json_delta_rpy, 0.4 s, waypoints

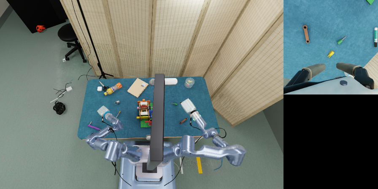R 366 -303 271, 33 -4 -94, 79 55 26, 21, tips -6 74 132, -4 119 139, -12 86 85, -30 86 81, -49 91 78. L 381 365 143, 21 -20 -96, 64 77 -2, 23, tips -8 71 134, -6 119 141, 5 86 85, 23 87 81, 41 93 78. Camera -154 43 1403, 49 1 -87, -1 -100 -1

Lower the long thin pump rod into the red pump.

{"right": {"position": {"x": 0.1, "y": 0.0, "z": 0.1}, "rotation": {"roll": 0.0, "pitch": 0.0, "yaw": -0.1}, "grip": 0.26, "thumb": {"thumb_x": 0.0, "thumb_y": 0.8, "thumb_z": -0.3}, "index": {"index_x": 0.0, "index_y": -0.8, "index_z": -0.3}, "ring": {"ring_x": 0.0, "ring_y": 0.0, "ring_z": 0.1}, "little": {"little_x": 0.0, "little_y": 0.0, "little_z": -0.1}}, "left": {"position": {"x": -53.7, "y": -29.2, "z": -99.4}, "rotation": {"roll": 4.1, "pitch": 2.5, "yaw": 13.8}, "grip": 0.27, "index": {"index_x": 0.0, "index_y": -0.8, "index_z": -0.3}, "middle": {"middle_x": 0.0, "middle_y": 0.0, "middle_z": 0.2}}}
